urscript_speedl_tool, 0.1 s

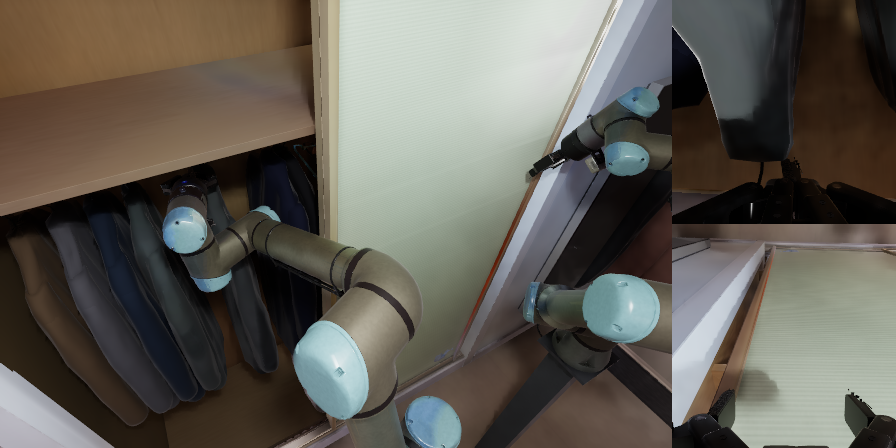R 612 645 921, -23 88 41, -88 0 -48, 88. L -365 552 772, -29 23 93, -95 1 -30, 0. Camera 2063, 0 69 73, 100 0 0

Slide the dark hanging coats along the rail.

speedl(in_tool([0.000, 0.000, 0.000, 0.00, 0.00, 0.00]), a=5) # right
rq_move(0) # right
speedl(in_tool([-0.016, 0.004, 0.058, 0.00, 0.00, 0.00]), a=5) # left
rq_move(255) # left
